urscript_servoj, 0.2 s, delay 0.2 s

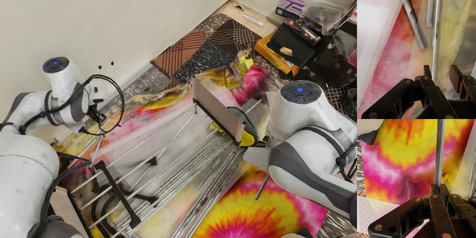R joints 7 -32 -8 -161 -11 116 67, 275 -333 195, -24 -10 -97, 85 45 -25, 8. L joints -4 53 -14 -69 12 121 39, 737 124 75, -1 -1 -100, 86 51 -1, 32. Camera 242 11 890, 40 -20 -90, -44 -90 0
servoj([0.1207, -0.5672, -0.1472, -2.8176, -0.1923, 2.0192, 1.1715]) # right
rq_move(233) # right
servoj([-0.0784, 0.9232, -0.2398, -1.2080, 0.2162, 2.1113, 0.6852]) # left
rq_move(163) # left

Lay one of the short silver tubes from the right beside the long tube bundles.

servoj([0.2064, -0.5641, -0.0555, -2.9127, -0.0971, 2.1161, 1.3367]) # right
rq_move(255) # right
servoj([-0.0898, 0.9469, -0.2404, -1.1669, 0.2221, 2.0917, 0.6875]) # left
